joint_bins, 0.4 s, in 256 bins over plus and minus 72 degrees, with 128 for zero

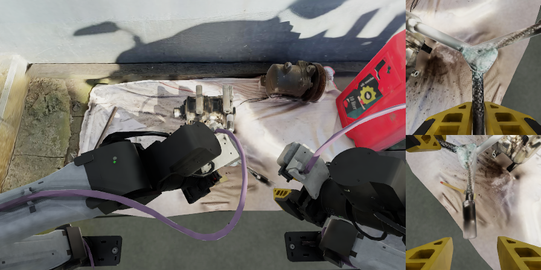R joints 55 41 57 -67 2 2, 113 -157 232, 39 50 -77, 79 -61 0, 37. L joints -66 80 70 -45 -2 -3, 155 -19 199, 27 -51 -82, -88 -47 0, 9. Camera 10 2 710, 40 -1 -92, -2 -100 0

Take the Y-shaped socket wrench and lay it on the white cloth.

128 128 128 128 128 128 98 128 128 127 128 128 128 0
